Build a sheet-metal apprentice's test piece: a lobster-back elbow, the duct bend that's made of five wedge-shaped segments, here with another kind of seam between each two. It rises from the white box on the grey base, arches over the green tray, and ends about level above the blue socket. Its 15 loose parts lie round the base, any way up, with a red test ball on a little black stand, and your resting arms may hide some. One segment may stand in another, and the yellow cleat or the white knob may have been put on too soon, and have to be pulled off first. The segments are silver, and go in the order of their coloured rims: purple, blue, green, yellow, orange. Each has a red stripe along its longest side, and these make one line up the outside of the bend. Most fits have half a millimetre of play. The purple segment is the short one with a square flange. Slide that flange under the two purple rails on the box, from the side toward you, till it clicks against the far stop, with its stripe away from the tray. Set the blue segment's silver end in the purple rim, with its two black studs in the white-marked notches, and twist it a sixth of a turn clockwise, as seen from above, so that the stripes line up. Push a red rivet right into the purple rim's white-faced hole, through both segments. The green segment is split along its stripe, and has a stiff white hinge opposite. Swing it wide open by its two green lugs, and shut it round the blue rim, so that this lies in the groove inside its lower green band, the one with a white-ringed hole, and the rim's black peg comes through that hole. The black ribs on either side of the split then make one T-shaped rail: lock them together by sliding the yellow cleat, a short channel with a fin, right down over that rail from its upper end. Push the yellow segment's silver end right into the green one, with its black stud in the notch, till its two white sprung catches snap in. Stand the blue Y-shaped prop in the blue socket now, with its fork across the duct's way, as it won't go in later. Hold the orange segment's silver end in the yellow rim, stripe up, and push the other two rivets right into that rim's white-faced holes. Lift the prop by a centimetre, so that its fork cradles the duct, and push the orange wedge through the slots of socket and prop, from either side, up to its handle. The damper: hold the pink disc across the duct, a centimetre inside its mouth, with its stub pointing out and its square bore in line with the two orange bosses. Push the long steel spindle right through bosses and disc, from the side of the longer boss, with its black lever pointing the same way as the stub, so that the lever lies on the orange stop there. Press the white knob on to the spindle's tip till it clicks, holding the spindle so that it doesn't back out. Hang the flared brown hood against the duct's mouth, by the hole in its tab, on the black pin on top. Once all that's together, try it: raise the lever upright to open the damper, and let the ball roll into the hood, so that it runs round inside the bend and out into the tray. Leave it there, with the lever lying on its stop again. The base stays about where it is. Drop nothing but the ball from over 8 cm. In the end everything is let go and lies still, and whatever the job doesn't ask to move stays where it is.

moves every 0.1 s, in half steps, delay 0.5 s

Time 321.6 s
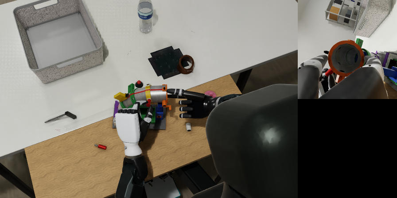C561 R518736381406498535508596528061e625724351 L501729369567478571436435541012e476760266

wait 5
L500502500500500500519
L500500500500500500519
L500500500500500500513
L499496497503500499505
L499496497
hold
hold
hold
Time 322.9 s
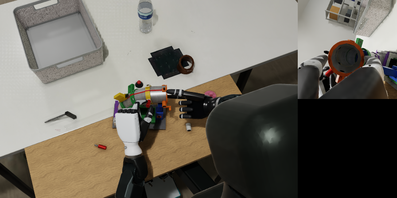C561 R518736381406498535508596528061e625724351 L501730369567479571436435541016e476760266

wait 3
L503484486500500500507
L509470473500500500507
L504472469498504506505
L495488470496506509500
L484508476491510522500
L477522482487514531500
L469530487486516535500
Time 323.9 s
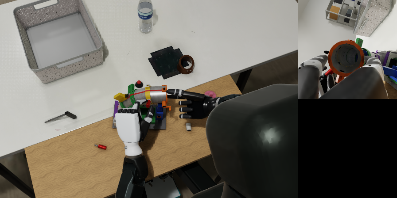C561 R518736381406498535508596528061e625724351 L502726367567477571436435540019e475760265

L469528487486516535500
L469530487486516535500
L470528488487516538500
L470530490485514537500
